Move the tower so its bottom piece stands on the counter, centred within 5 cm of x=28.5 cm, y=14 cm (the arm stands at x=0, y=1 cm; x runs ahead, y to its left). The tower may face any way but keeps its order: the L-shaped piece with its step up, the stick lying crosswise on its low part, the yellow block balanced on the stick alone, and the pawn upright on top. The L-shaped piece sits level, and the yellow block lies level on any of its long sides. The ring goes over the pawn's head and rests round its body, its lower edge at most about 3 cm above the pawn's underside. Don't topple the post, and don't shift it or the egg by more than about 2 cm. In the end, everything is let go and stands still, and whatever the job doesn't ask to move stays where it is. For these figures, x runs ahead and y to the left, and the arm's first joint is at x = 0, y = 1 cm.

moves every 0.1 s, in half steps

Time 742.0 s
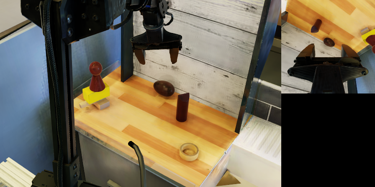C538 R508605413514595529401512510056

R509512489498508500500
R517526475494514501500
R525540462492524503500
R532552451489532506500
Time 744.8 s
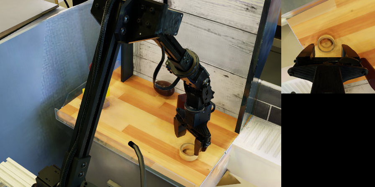C538 R525642388503600501445500583056

R497506492
R497502492
R497502494
R497502492
R497502494
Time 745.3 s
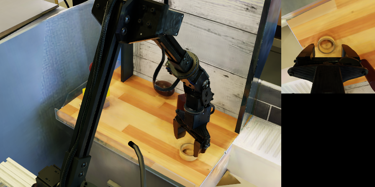C538 R525643387502600501445500584056

hold
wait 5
R502506498498498500494
R503512495498498500494
R501514496
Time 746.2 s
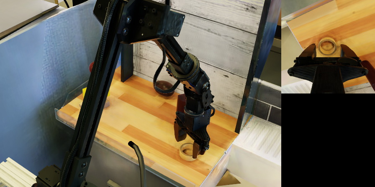C538 R525644386502600501446500584051

R500516498
R500516500
R498514500
R498510500
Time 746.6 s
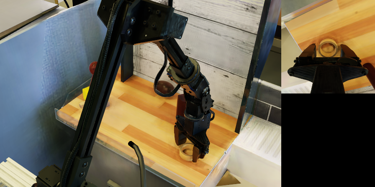C538 R525646386502600500446501584051

R498504502
hold
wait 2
R500502502502498500494
R500500502502498500494
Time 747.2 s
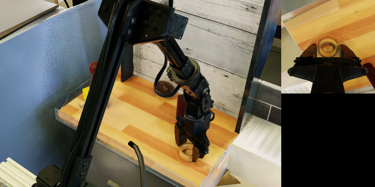C538 R525647386502600501446500584048

R498500500500498500488
R498502500500500500488
R498500500500498500488
R500500500500498500488
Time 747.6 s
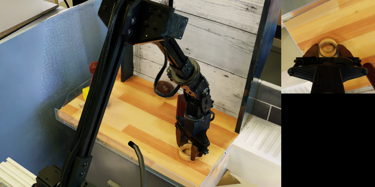C538 R525647386502600501446500584040

R500500500500500500494
R500500500500500500494
R500488500500500500494
R500476500498500500504
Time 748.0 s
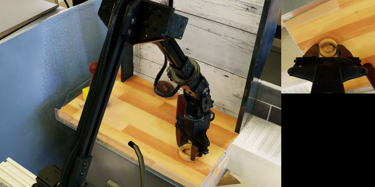C538 R525646386501600500446500584039

R495452507500508500500
R490432514502514498500
R480424529503524495500
R467426539503532495500
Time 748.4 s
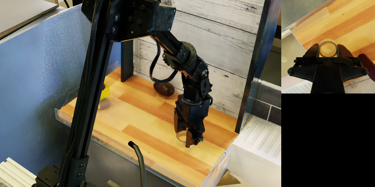C538 R521636387499600499461501592039

R460438546503530495500
R456446546503528495500
R456454548503528494500
R456460546503528495500
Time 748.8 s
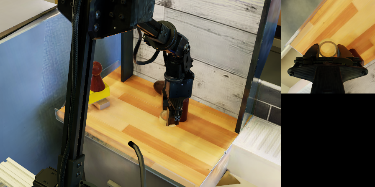C538 R513628394500600498487502599039

R454466547503528495500
R454468545503530495500
R451470543502530498500
R451472543502530498500
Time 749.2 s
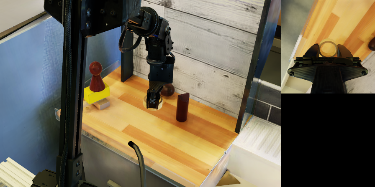C538 R505623401500600497514503599039

R453472543501530496500
R453474541502530498500
R451476541502530498500
R451476541502530498500
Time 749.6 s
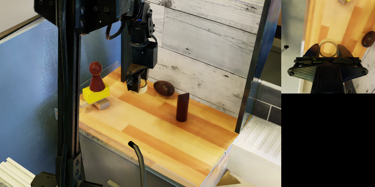C538 R497618408500600498540502592039

R449476541502530498500
R447476542502532498500
R445474544502530498500
R444472544502530498500
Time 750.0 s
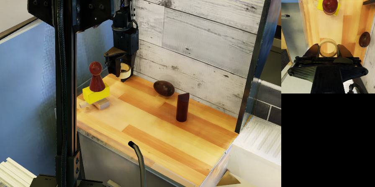C538 R487613415500600497563502578039

R445476542502526498500
R449478539500522498500
R454484535500518498500
R458488532502514498500
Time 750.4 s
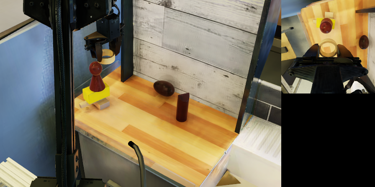C538 R479609422500600497576502565039

R461496528502512498500
R465500525502508498500
R478500515
R485508510
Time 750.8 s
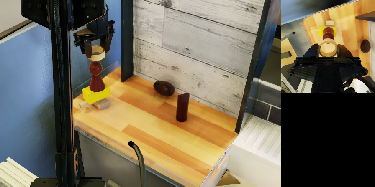C538 R474610426500600497579502561039

R491510509
R491510509
R495510507
R497510506
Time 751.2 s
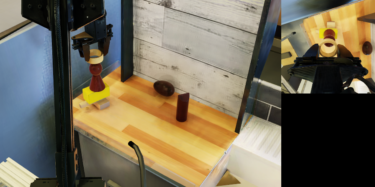C538 R473612426500600497579502561039

R496510503
R496512503
R498508502
R498504500
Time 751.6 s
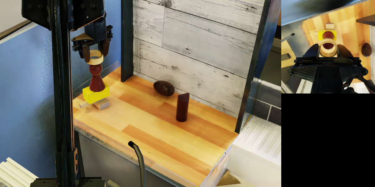C538 R473614427500600498579501561039

hold
hold
hold
R500504500
R500508500498500498500
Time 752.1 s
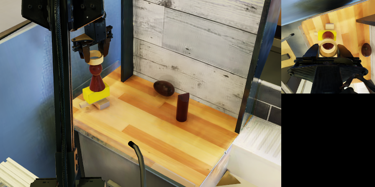C538 R473614427501600498579500561039

R500514498
R500518498
R500520498
R498522498
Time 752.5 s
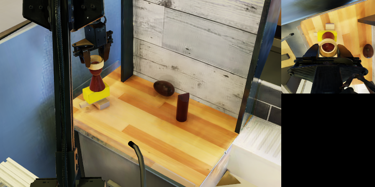C538 R473617427501600498579501561039

R498522498
R500522500
R500522500
R498520498
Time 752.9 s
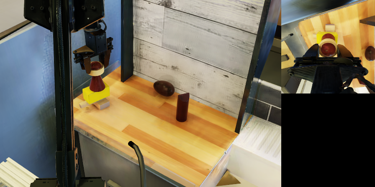C538 R473622427501600498579501561039

R498514498
R500514500500498500500
R500516500
R500516498
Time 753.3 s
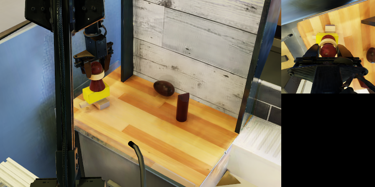C538 R473625427501600498579500561039

R500510498
hold
hold
hold
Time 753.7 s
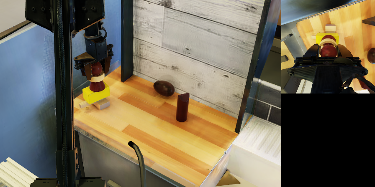C538 R473626427501600498579501561039

R500498500500500500514
R500498500500500500512
R500500500500500500508
hold
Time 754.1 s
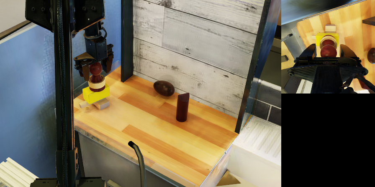C538 R473626427501600498579501561051

hold
hold
R511494492
R522488487502502502500
R529490476507502505500
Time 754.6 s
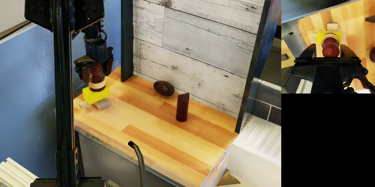C538 R473626425501600497578501563051

R530486470514502510500
R539500464521504517500
R545512463527506520500
R543532474525508519500
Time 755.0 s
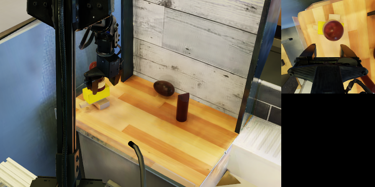C538 R478629418489599512576501564051

R533544489521508517500
R520544499516506516500
R512542502514506514500
R508540503512506511500
